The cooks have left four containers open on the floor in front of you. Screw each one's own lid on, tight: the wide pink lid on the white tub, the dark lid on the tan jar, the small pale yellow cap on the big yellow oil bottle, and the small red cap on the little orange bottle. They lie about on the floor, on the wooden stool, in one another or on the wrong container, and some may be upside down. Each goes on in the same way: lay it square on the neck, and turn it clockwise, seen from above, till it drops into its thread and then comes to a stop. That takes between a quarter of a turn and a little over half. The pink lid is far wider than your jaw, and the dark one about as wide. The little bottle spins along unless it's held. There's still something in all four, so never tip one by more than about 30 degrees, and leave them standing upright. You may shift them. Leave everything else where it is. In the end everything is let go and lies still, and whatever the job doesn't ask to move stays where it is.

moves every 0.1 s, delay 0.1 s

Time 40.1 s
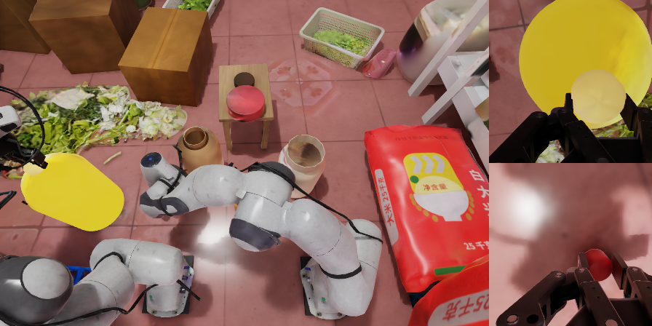C562 R414772340493599488450486415030e509646300 L334677343500600502401500512051e404614244

R498504499 L500501492498504500490
R498504499 L500501492498504500490
R498504499 L500501492498504500490
R498504499 L500501492498504500490
R498504499 L500501492498504500490
R498504499 L500501492498504500490
R498504499 L500501492498504500490
R499496499 L500501493498504500521
R499488498499500500490 L500501495498504500521
R503474494497500499490 L500501496498504500521
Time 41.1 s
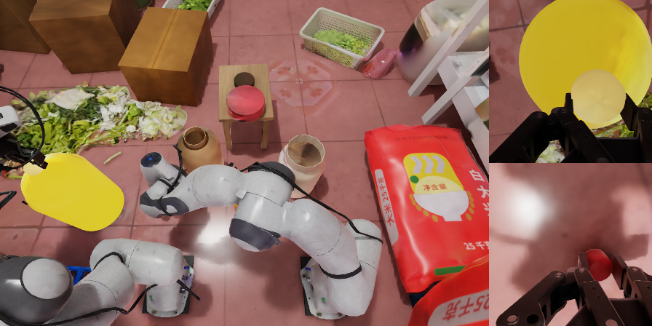C562 R414771340493599488450486415030e509646300 L334677342500600501401500513056e404614244

R508461489495500498490 L500499500499503500515
R513456487494500497490 L499494506
R522448484492499496490 L499490508
R529445481492498495490 L498488508
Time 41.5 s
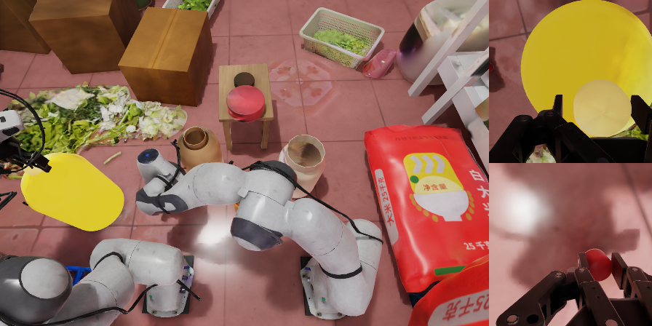C562 R413764338493598484450483415030e511643300 L334679341501600499401501516072e404614244

R535445479491497495490 L497487507
R548444478493493495490 L497475506
R561444478495489496490 L497464506
R554457481497491497490 L497464506
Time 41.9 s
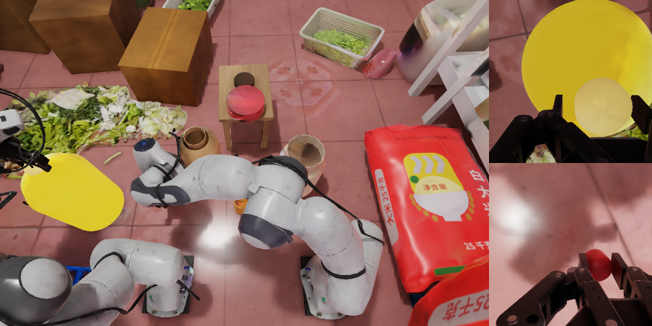C562 R419750335497597477455478414030e517636299 L334678341501600498401501516072e404614244

R558464484500490497490 L502461506501498501500
R561470487503488497490 L508460506500497500500
R564474489505486497490 L513458506499496500500
R568476492507484497490 L526463505497493498517
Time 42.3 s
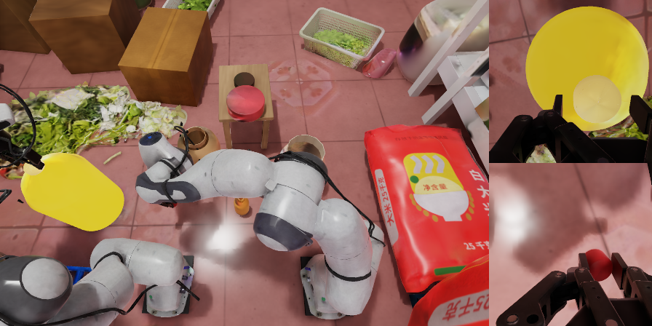C562 R429742333499597477465478409030e526627296 L335670339501600497401501516072e404614244

R570476494509483498490 L538470504496489497517
R566479495509485499490 L541478504495488497516
R564480495509485500490 L545485502495488497500
R564481495509485500490 L547489499495487497500
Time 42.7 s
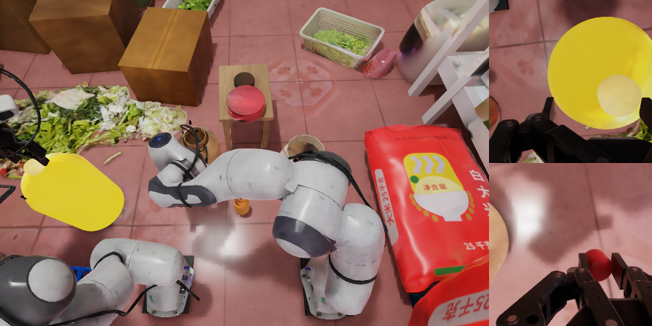C562 R442738333502599483480484403030e535619292 L345665338504599489400504508088e406613245

R564481495509484500490 L550493496494486496500
R553484495507488500490 L539494498497489497500
R554484495506488500490 L540497497497489497500
R556483496505487500490 L544499495496488496500
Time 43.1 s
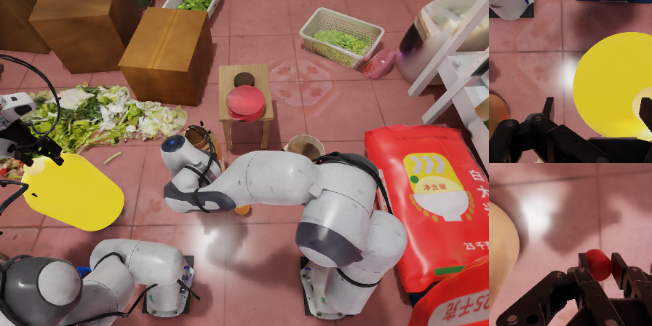C562 R453734332503599488494489401030e544614288 L356665335507598481400507498088e408613245

R562483497505485501490 L550501493495487496500
R552485497504489500490 L540500496497490497500
R555486499505488501490 L540504497497490497500
R557488501506486501490 L543507496496490496500
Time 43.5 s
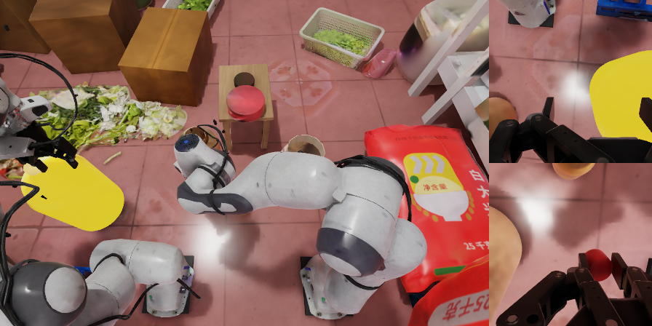C562 R464731333502600490507490401030e553610284 L367667332512596475401509490088e410613243

R562490503506484502490 L548511494495489495500
R553492501505489501490 L538507497497491496500
R551492502505490501490 L538510498496490496500
R550493502506489501490 L540513498495489496500
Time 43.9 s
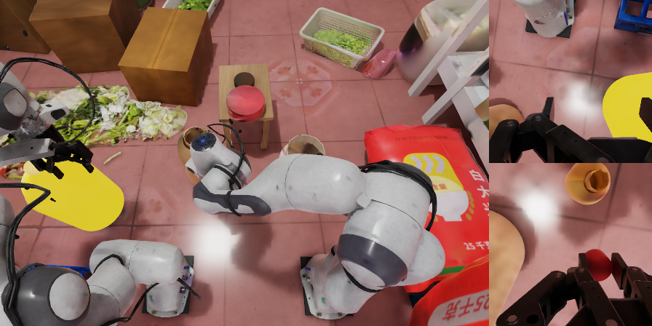C562 R474730335501600494521494402030e560608280 L377671329517594469402512482088e411613242

R551494503506487501490 L545517497494488495500
R544495501505491501490 L536513500496491497500
R537495498504494500490 L537514501495490497500
R532496497504495500490 L539516502495488496500
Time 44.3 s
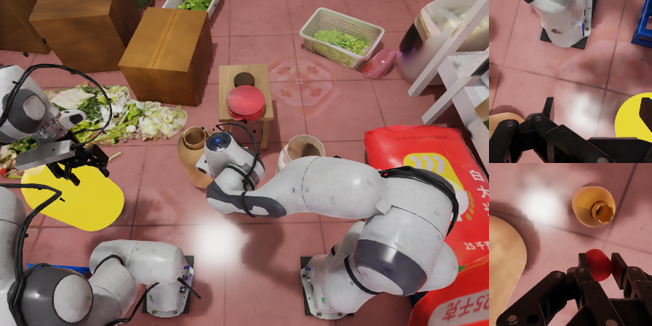C562 R483729338500600497530497405030e566607277 L387677327523590463404514475088e412613242

R529497497504495500490 L544520502494486495500
R526497496503496500490 L534515503496488496500
R523497496503498500490 L534517505495488496500
R521497495 L536519507495487495500
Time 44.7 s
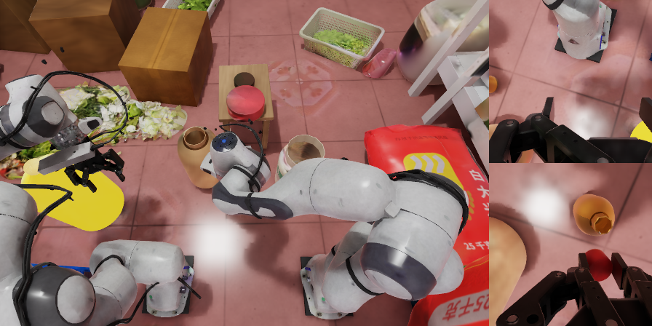C562 R485729338499600498534498406030e568607275 L397683324529586458407515466088e413613242

R519497495 L541523508494485494500
R519497495 L532518509495487495500
R519497495 L531520509495487495500
R516497494 L533522510494487494500
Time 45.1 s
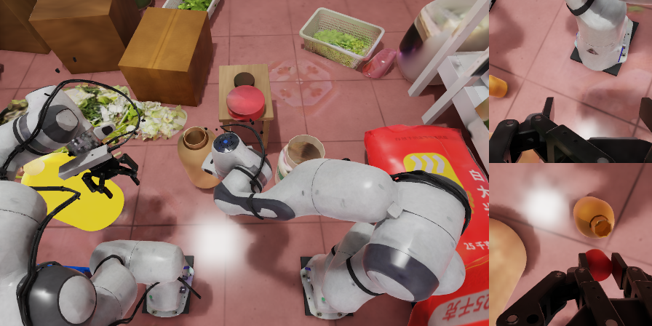C562 R487729338500600499535499406030e570607274 L407690323538581455411518457088e413613242

R512496495 L537527511493485492500
R506496496 L529521512494488494500
R501497498 L528523512493488493500
R498499499 L530525512492487492500
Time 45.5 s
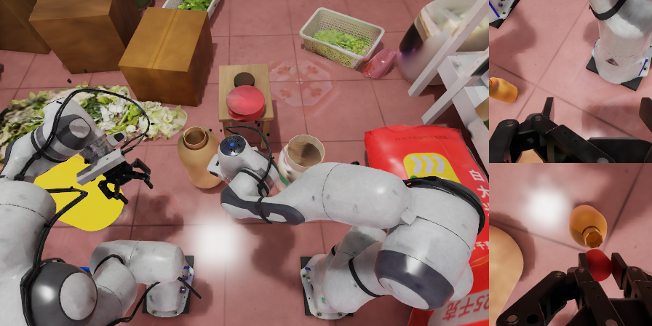C562 R491728336499600500535501406030e574607272 L416697321546575453416521450088e413612244

R497501500 L534529512491485491500
R496502501 L525523513493487493500
R497503501 L525525513493487492500
R497503501 L527526514493486491500
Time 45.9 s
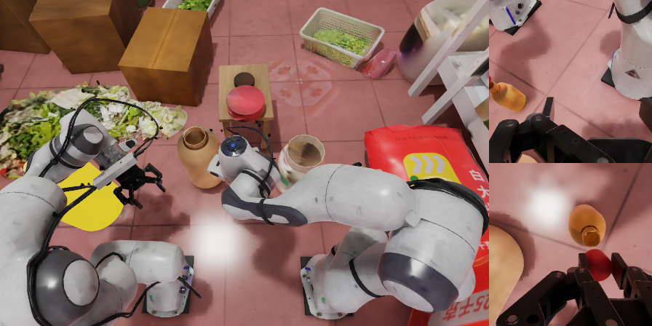C562 R490727336499600501535501406030e574607271 L425704321555568451421523442088e413611249

R498503502 L531530514492485490500
R498503502 L523524513493487492500
R498503502 L523526514492487492500
R498502502 L526528516493486491500
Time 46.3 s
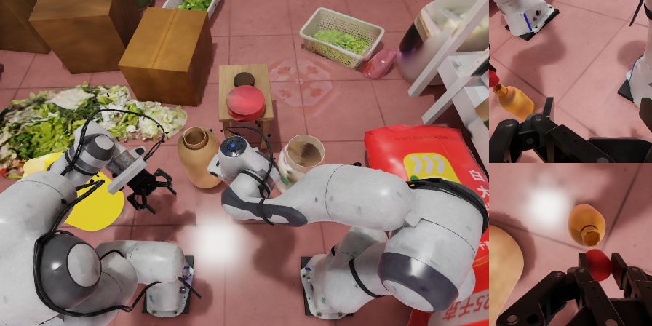C562 R490728336499600501534501406030e574607272 L433712320565559452429524434088e413609255

R498501502 L530533517492485490500
R498500502 L522527516494488492500
R498499502 L523529516493488492500
R498498501 L526530519493486492500
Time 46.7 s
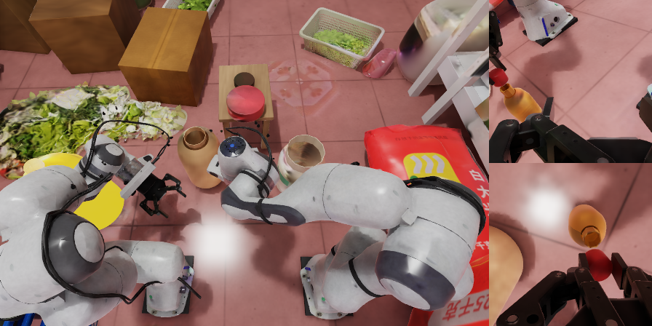C562 R490728336499600500534501406030e573607272 L440719320573551454436525427088e413608262

L530535521492485492500
L533539521491483492500
L533541521491482493500
L530540521491482494500
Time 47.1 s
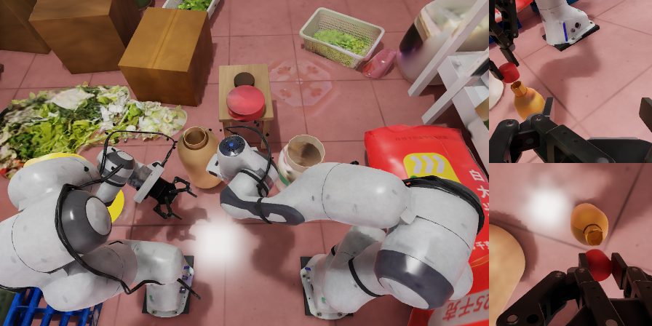C562 R489728337499600501534501406030e573607272 L452727322583539461450524417088e414607276

L530539522491482495500
L531539524490481495500
L528536523491482497500
L529538523491481498500
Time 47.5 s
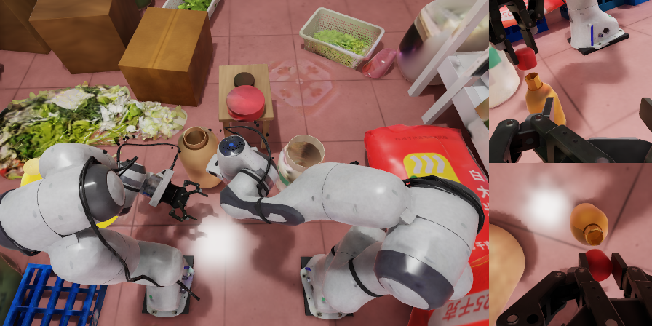C562 R489728337499600501534501406029e573607272 L462735325591530472465519408088e417609290

L531538524491480498500
L526534521492482499500
L527535521492481499500
L527535522492481500500
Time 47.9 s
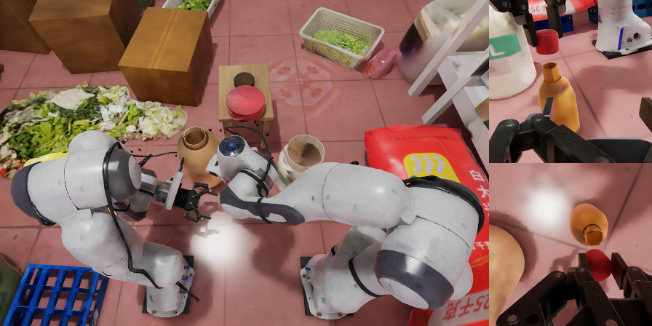C562 R490728337499600500534501406029e573607272 L472742329596524485481513403088e421612302

L524533521492482500500
L521531518493484500500
L517529517494485501500
L515525516495486500500
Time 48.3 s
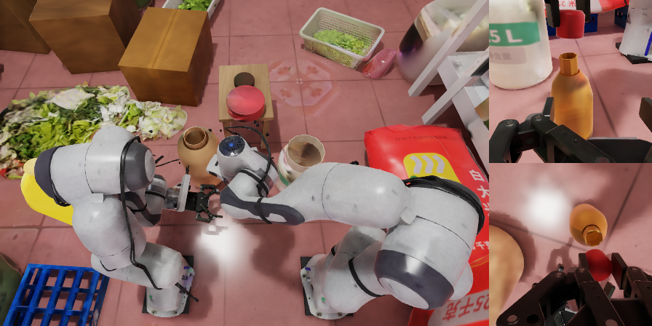C562 R490728337500600500534500406029e573607272 L480747332598521497496506400088e425616310

L512522515496488500500
L510519513496489500500
L507517512497491500500
L506516512497491500500
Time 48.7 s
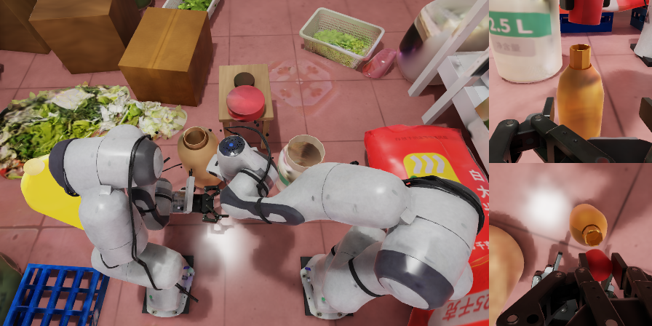C562 R490728337500600500534500406029e573607272 L484750334598521504503503400088e427618314

L506515512497491500500
L507516512497491500500
L507516511498492501500
L505515509498493501500
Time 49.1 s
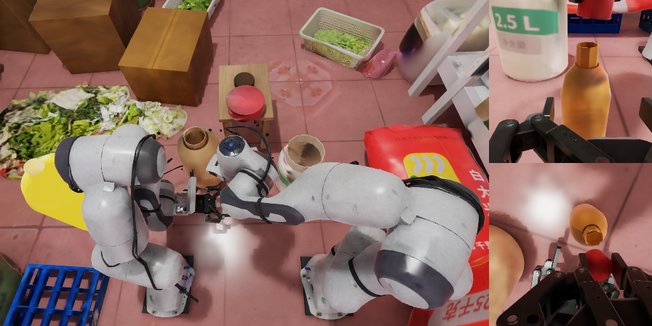C562 R490728337500600500534500406029e573607272 L486752335598520508508501400088e429619316

L502513508499494501500
L500512508499495501500
L499511508499495501500
L499511509499495501500
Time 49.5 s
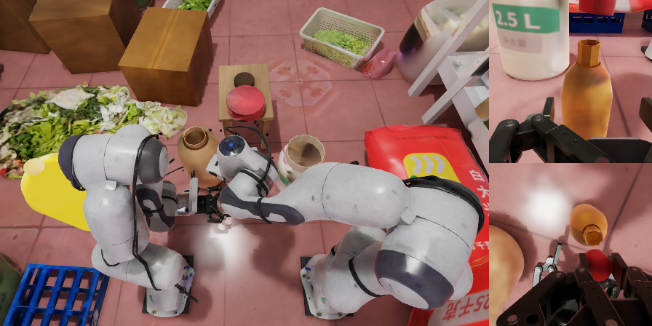C562 R490728337500600500534500406029e573607272 L487752335598520508508501400088e429620317

L499511509499495501500
L500510507499496501500
L500508505
L499505504
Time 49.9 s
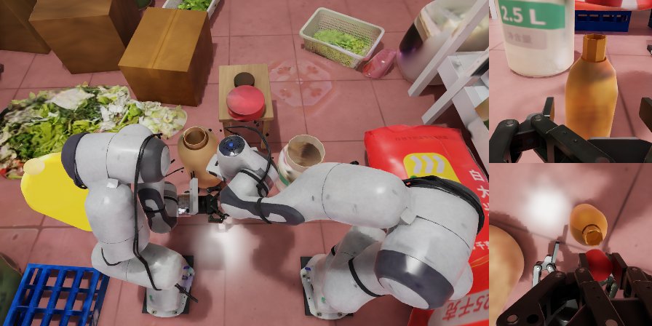C562 R490728337500600500534500406029e573607272 L487754336597521512512500401088e430621318

L499502504
L498500504
L499498503
L499498501
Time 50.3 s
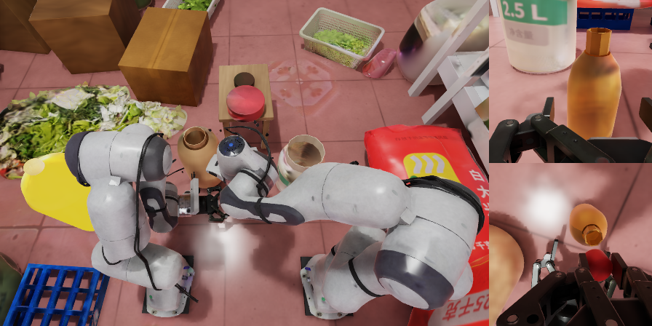C562 R490728337500600500535500406029e573607272 L487755337597521512512500401088e430622320

hold
hold
hold
hold
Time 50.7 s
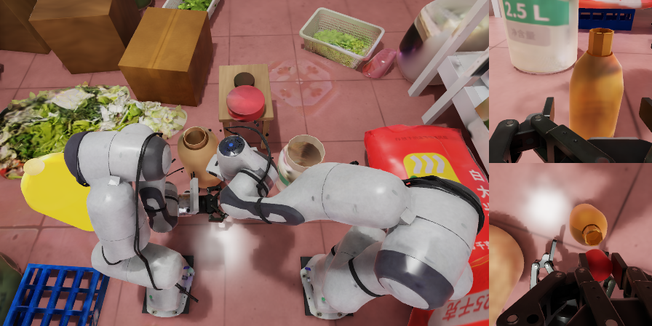C562 R490728337500600500535500406029e573607272 L487755337597521512513500401088e430622320

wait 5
L505500498
L511502498
L517503499
L520505500
L520507500
L517507500
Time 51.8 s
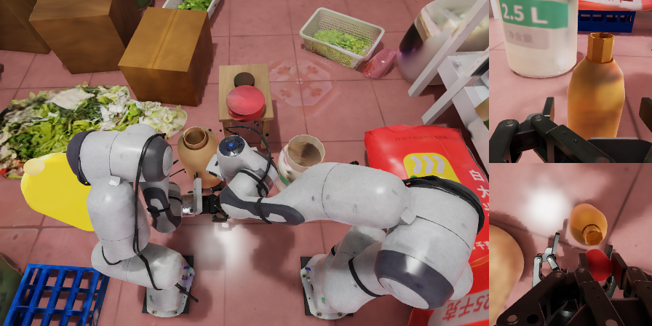C562 R490728337500600500535500406029e573607272 L491755337597520513513500401088e431622320

L514508500
L513508501
L513509502
L513509502
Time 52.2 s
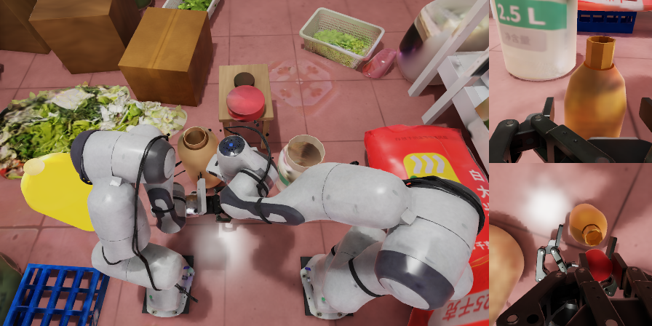C562 R490728337500600500535501406029e573607272 L494755337597520513513500401088e433622319

L514510503
L512510503
L509510502
L507510502
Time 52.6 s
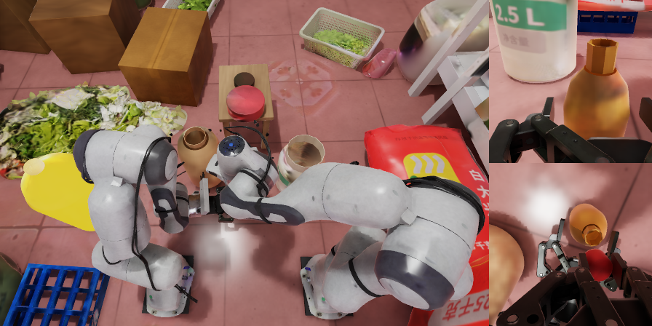C562 R490728337500600500535501406029e573607272 L497755337597520513513500401088e434622319

L505510502
L505509502
L505509502
L505508501
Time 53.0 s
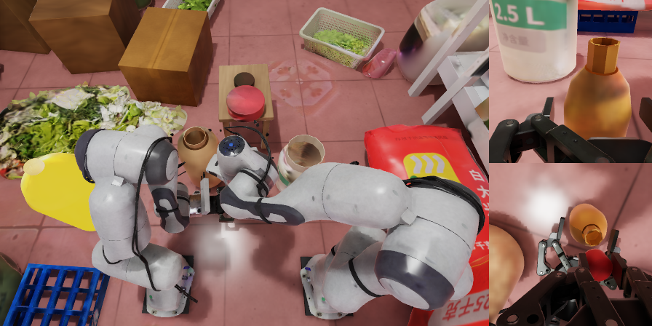C562 R490728337500600500535501406029e573607272 L497756338597520513513500401088e434623320

L503506500500500500460
L501504500500500500460
L499501501500500500460
L498498501500499500460
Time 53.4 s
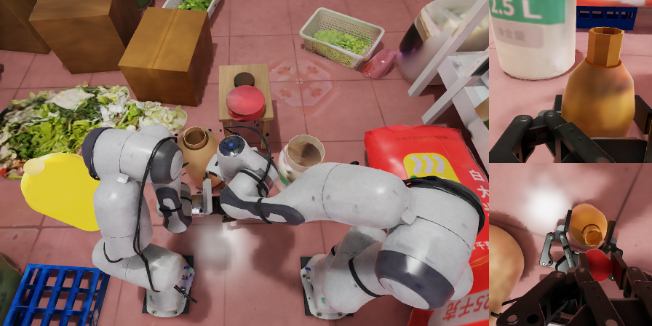C562 R490728337500600500535501406029e573607272 L499758338597521512512500401064e436624321

L498498501500500500460
L498498501500500500460
L498498500500500500460
L498498500
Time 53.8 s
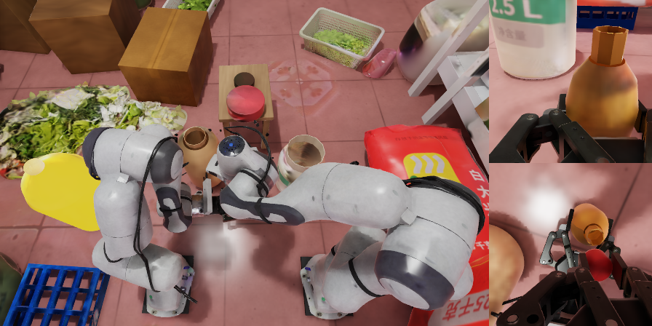C562 R490728337500600500535501406029e573607272 L498758338597521512513500401064e436624322

L498498500
L498498500
L498498500
L499498499
L499498499
L500498499
L500498499
L500498499
L500498499
L500498499
L500498499
L500498499
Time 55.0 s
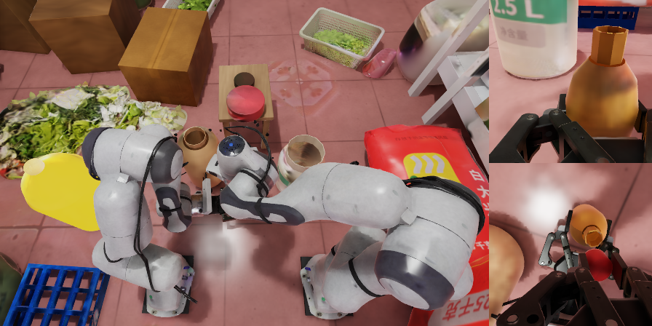C562 R490728337500600500534500406029e573607272 L498758338597521512513500401064e436624322

L501498499
L501498499
L501498499
L501498499
R505504501 L501498499
R508508502 L501498499
R509509502 L501498499
R508510503 L501498499
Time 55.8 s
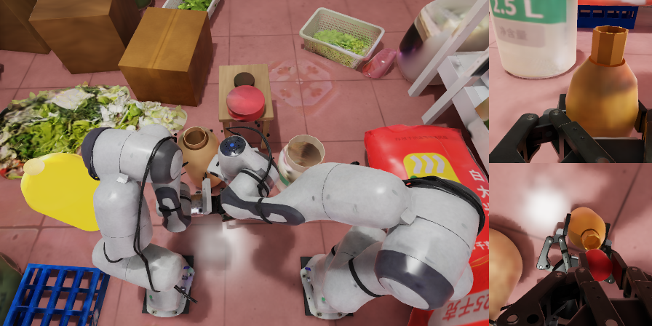C562 R492730336501600499534499406029e573607272 L498758338597522512512500401064e436624321

R505509504 L501498499
R503509505 L501498500
R502509505 L501498500
R501509505 L501498500
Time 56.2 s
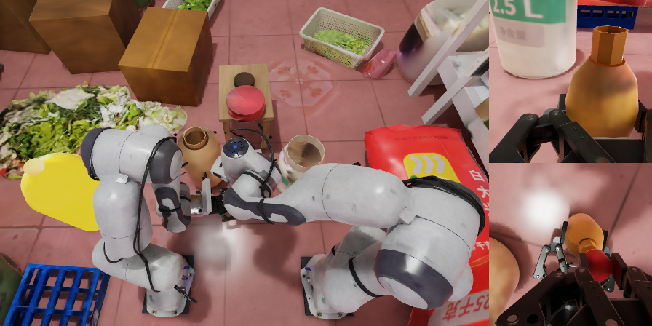C562 R494732336501600499533499405029e573607272 L498758338597522512513500401064e436624321

R500510505 L501499500
R499508505
R498507506
R497505506
